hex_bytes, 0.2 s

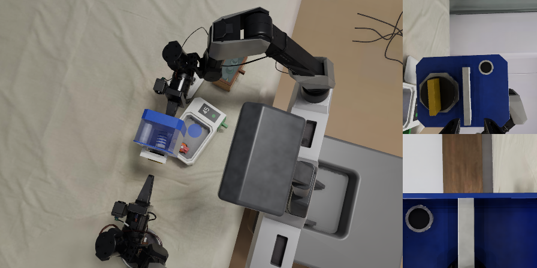R -95 806 175, -30 2 -96, 2 100 1, 10. L -135 790 19, 28 2 96, 2 -100 2, 20. Camera 1062, 0 98 18, 100 0 0

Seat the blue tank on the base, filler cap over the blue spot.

7DC7E67EC781806801FFF8A77EB67F98C8B483EC79
